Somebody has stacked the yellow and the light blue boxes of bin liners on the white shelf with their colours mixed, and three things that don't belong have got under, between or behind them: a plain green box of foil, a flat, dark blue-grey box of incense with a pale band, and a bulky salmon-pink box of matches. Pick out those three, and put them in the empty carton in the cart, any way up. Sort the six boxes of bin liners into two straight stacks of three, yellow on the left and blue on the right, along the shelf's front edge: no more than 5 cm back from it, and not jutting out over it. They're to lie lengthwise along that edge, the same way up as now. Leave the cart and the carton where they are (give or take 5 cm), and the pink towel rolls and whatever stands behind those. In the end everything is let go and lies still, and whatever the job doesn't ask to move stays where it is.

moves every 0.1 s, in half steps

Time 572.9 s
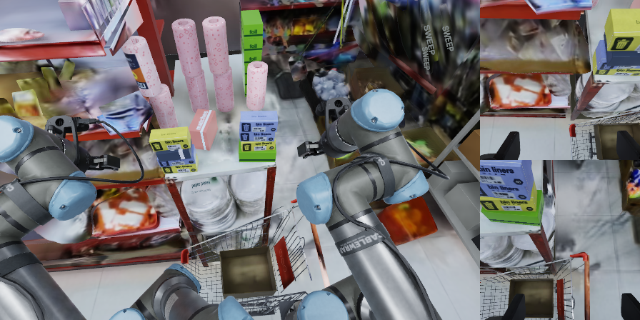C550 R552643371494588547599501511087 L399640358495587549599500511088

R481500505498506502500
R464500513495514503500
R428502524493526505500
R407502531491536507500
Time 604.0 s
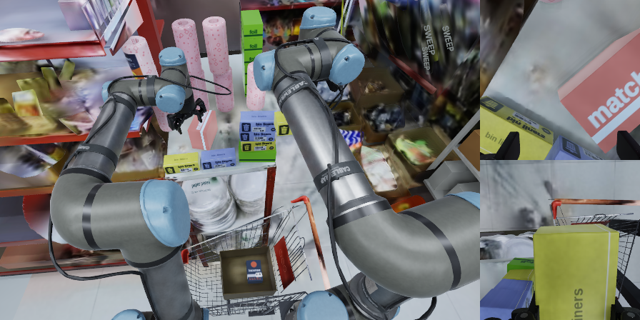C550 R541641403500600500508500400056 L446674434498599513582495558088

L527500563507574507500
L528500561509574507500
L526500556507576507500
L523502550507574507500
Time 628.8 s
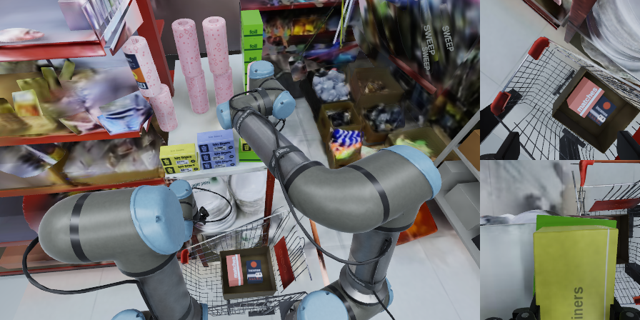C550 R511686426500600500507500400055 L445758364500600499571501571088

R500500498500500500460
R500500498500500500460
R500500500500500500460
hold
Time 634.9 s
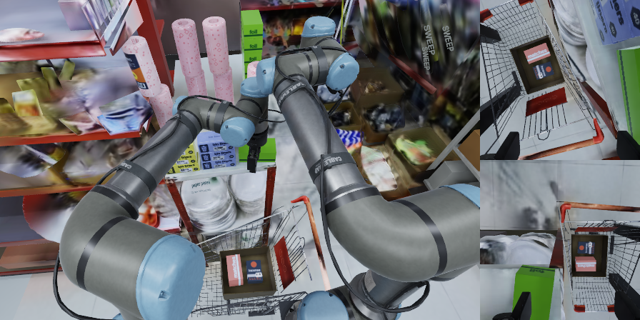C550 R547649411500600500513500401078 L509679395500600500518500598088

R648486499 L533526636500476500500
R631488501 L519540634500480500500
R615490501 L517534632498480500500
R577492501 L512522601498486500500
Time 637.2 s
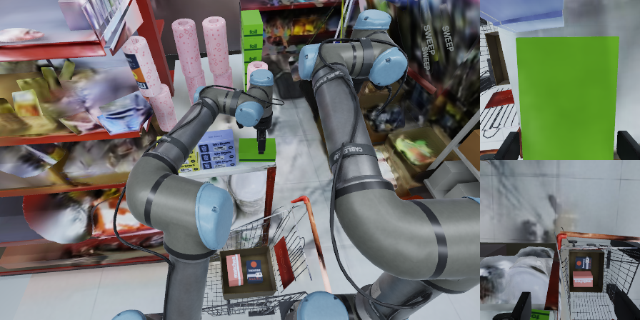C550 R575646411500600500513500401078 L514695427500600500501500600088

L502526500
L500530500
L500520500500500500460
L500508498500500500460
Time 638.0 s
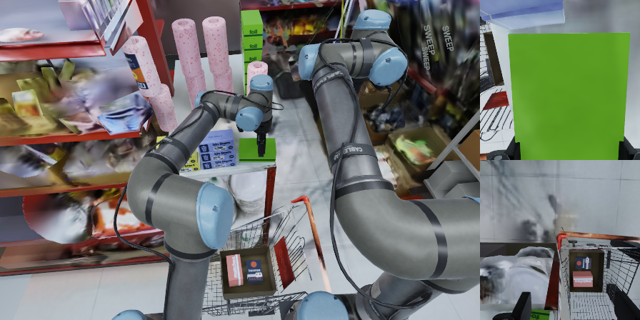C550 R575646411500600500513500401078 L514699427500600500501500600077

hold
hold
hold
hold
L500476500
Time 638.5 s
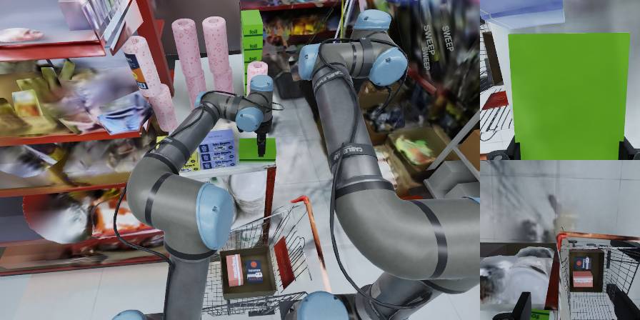C550 R575646411500600500513500401078 L515699426500600500501500600077

L500452500
L500406500
L500378500
L500354500
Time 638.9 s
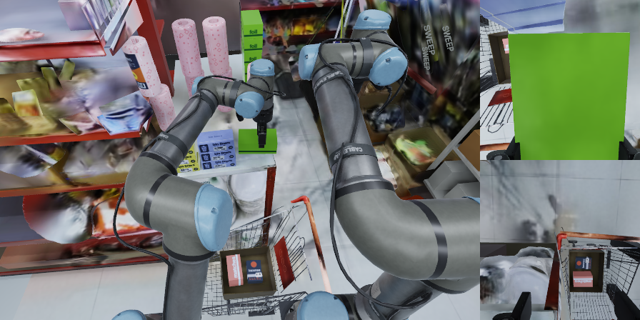C550 R575646411500600500513500401078 L514683426500600500501500600077

L500350500
L502354488500502500490
L503368476500504502490
L509450437500516502490
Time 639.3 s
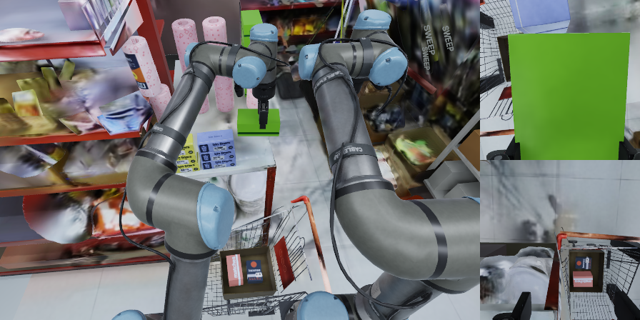C550 R575646411500600500513500401078 L515658423500600500503500600077

L514524407500526500490
L515580383500532500490
L516574389502530498490
L516582391500530500490
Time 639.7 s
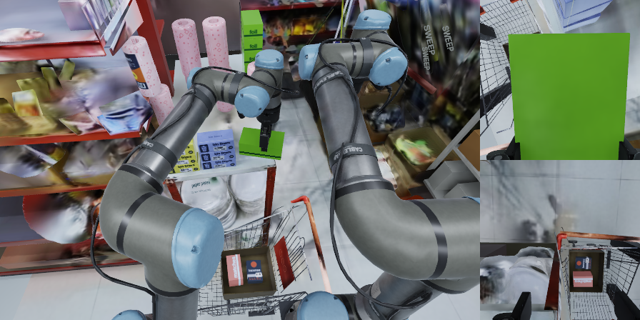C550 R575646411500600500513500401078 L518670404500600500522500598077

L514584393500530500490
L512594401500530500490
L507600408502530500490
L503610424502530500490
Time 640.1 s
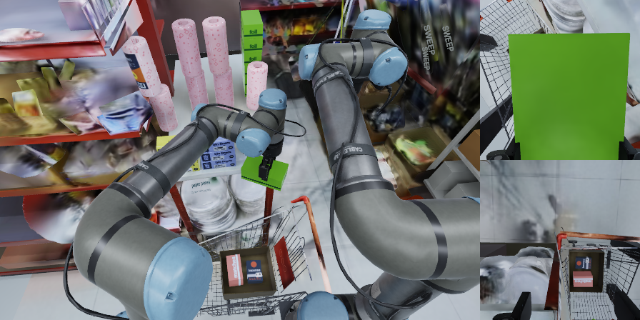C550 R575646411500600500513500401078 L520688386500600500540500592077

L500616431502532500490
L493624449500530500490
L490628458500530500490
L486634472500530500490
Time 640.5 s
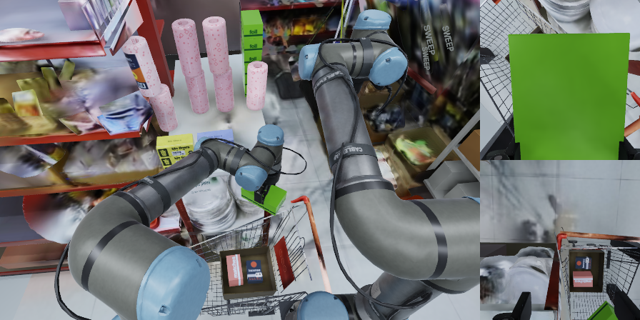C550 R575646411500600500513500401078 L518712376500600500557500582077

L486638474500530500490
L485638478500530500490
L485638478500528500490
L485640478500528502490
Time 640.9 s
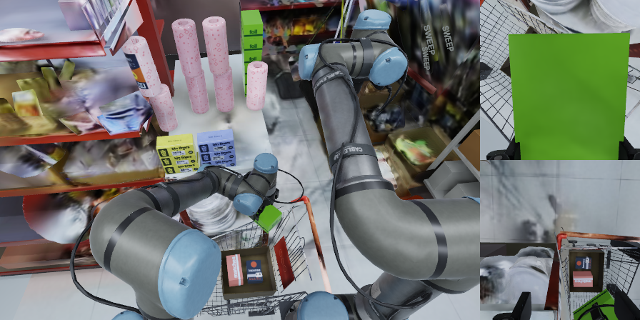C550 R575646411500600500513500401078 L516737372500600500572500570077

L485640478500528502490
L487640480500530502490
L489640480500530500490
L489640480500528500490
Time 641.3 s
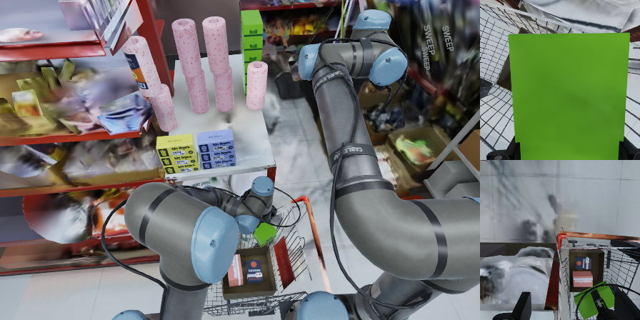C550 R575646411500600500513500401078 L514763368500600500584500555077

L489640480500528500490
L491640480500528500490
L492642483500530500490
L492642483500530500490
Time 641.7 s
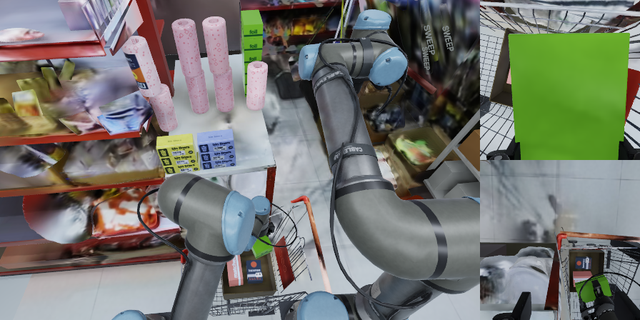C550 R575646411500600500513500401078 L512789364500600500592499539077

L492642483500530502490
L494640485500528502490
L494642485500528500490
L496642487500530500490
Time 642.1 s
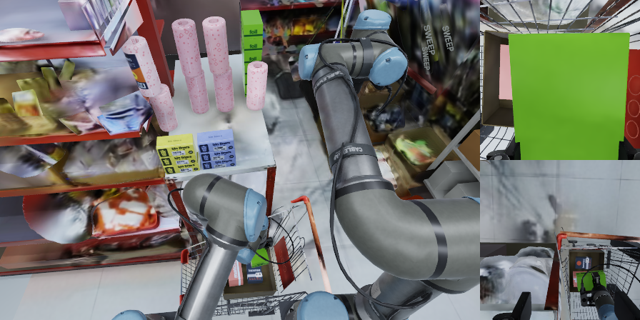C550 R575646411500600500513500401078 L511815361500600500598500521077

L496642485500530500490
L497644490500520500490
L495646491500512500490
L499642496
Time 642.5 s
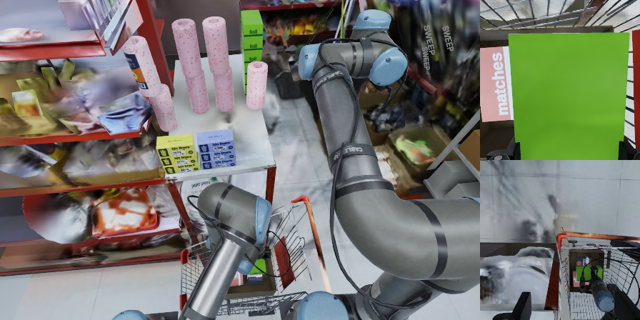C550 R575646411500600500513500401078 L510842360500600500600500509077

L498634498
L500600500
L498572500
L500532500
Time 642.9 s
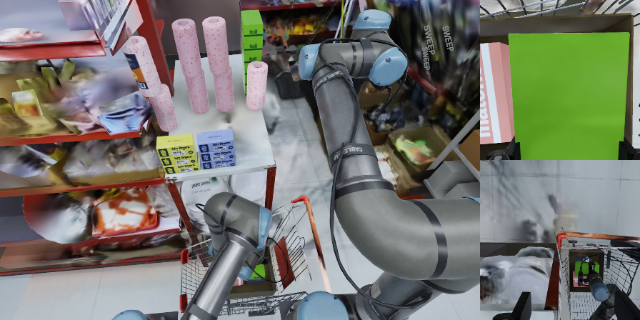C550 R575646411500600500513500401078 L510859359500600500600500508077

L500514500
L500500500
hold
L499524510
L497550518
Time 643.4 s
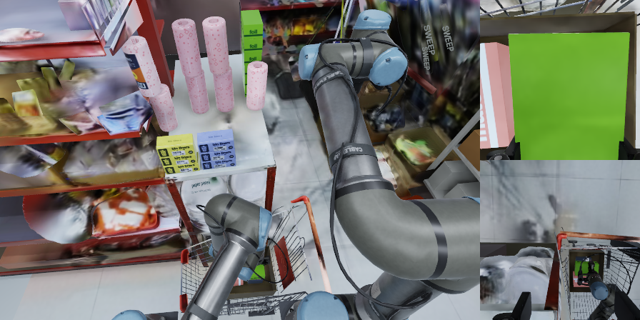C550 R575646411500600500513500401078 L510862360500600500600500508077

L496582514
L495596503
L498586498
L498568498
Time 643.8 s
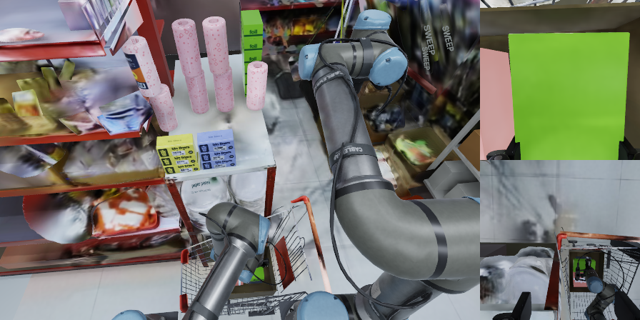C550 R575646411500600500513500401078 L510877362500600500600500508077

L498544498
L498536498
L498518498500500502514
L498510498500500500512
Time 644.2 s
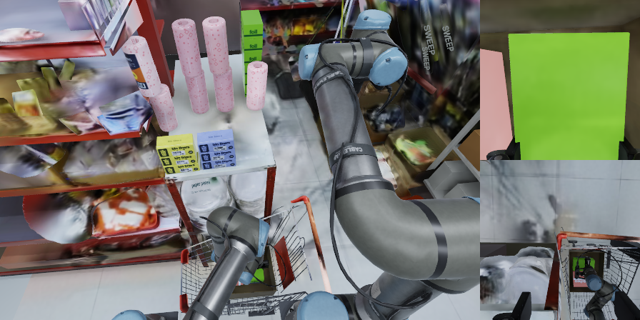C550 R575646411500600500513500401078 L510883361500600500600500508080

L498502498500500500512
L500502500500500500506
hold
hold
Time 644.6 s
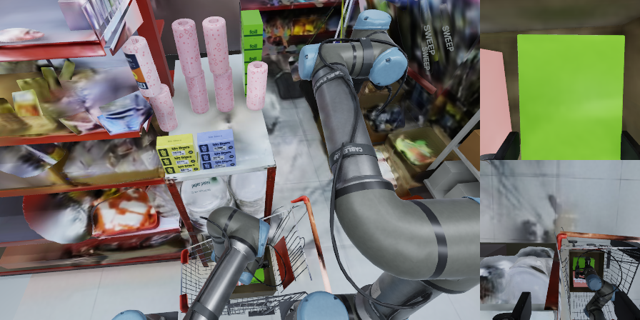C550 R575646411500600500513500401078 L510883361500600500600500508088

hold
hold
L500474500
L500450500
L502400502
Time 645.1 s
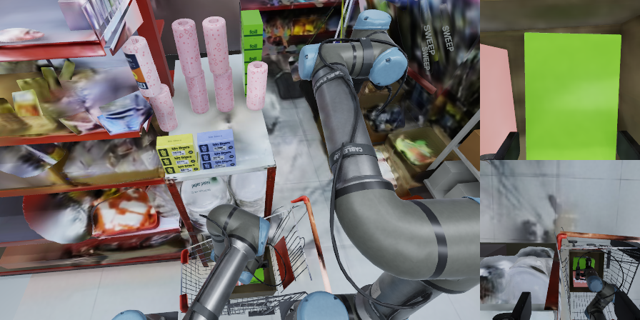C550 R575646411500600500513500401078 L509877361500600500600500508088

L503372507
L501346506
L499344504
L489342504
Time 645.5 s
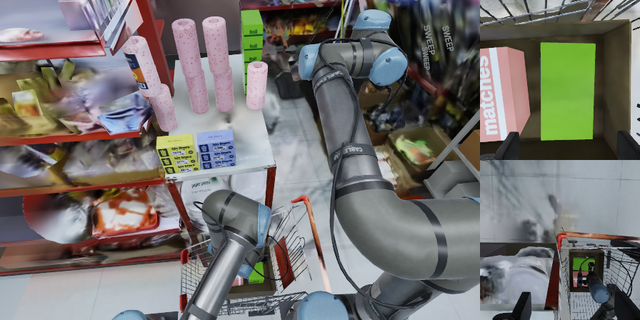C550 R575646411500600500513500401078 L509851361500600500600500508088

L483344506
L467348507
L459350506
L446352508
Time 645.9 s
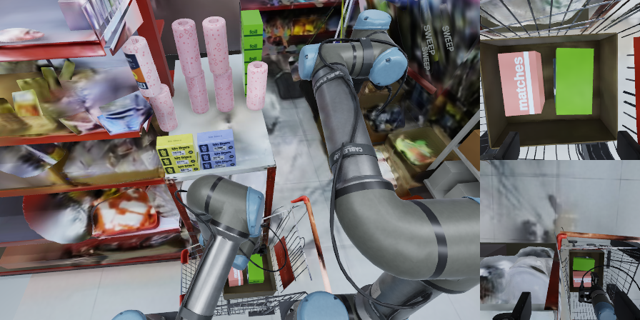C550 R575646411500600500513500401078 L503823361500600500600500508088

L444352510
L440354511
L440354509
L442364510
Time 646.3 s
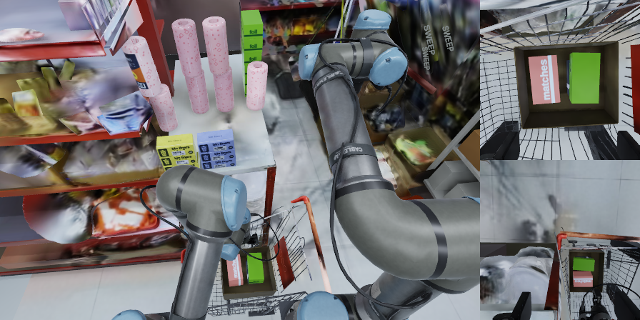C550 R575646411500600500513500401078 L492796363500600500600500508088

L446372508
L461406506
L473432504
L488470502
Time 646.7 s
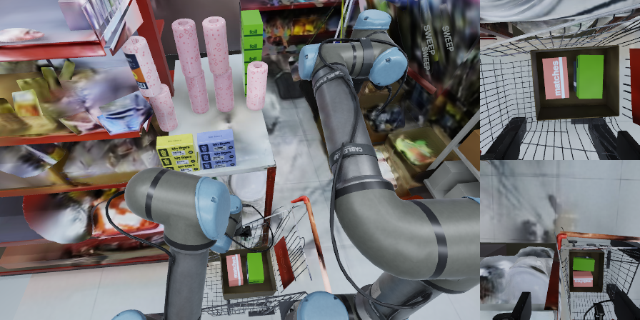C550 R575646411500600500513500401078 L485780363500600500600500508088

L496486501
hold
hold
hold
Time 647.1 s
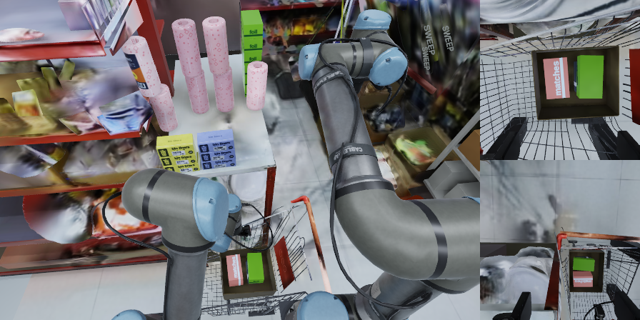C550 R575646411500600500513500401078 L485780364500600500600500508088

hold
hold
hold
hold
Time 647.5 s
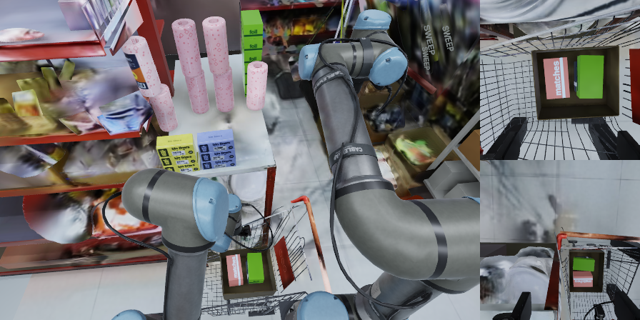C550 R575646411500600500513500401078 L485780363500600500600500508088

hold
hold
hold
hold
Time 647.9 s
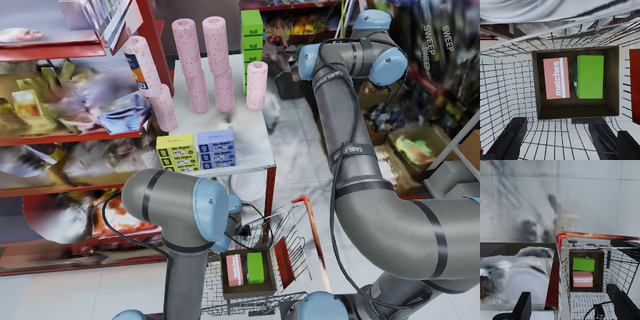C550 R575646411500600500513500401078 L485780363500600500600500508088

done
